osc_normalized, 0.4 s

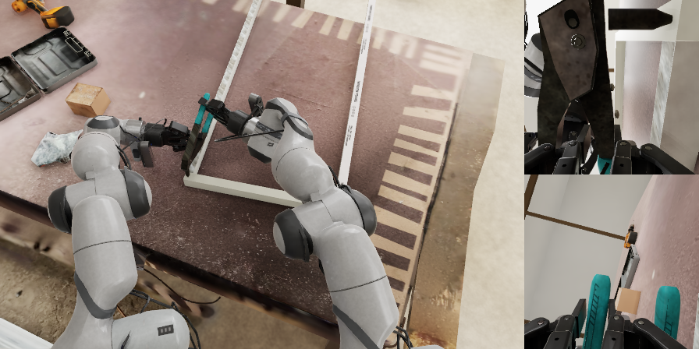R 781 277 158, 45 89 1, 21 -10 -97, 27. L 687 284 94, 7 -100 -7, -1 7 -100, 28. Camera -115 -31 1220, 53 7 -85, 14 -99 0

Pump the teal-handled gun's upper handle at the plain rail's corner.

[-0.003, 0.001, -0.001, 0.000, 0.000, 0.000, 0.31, 0.000, 0.000, 0.000, 0.000, 0.000, 0.000, 0.99]
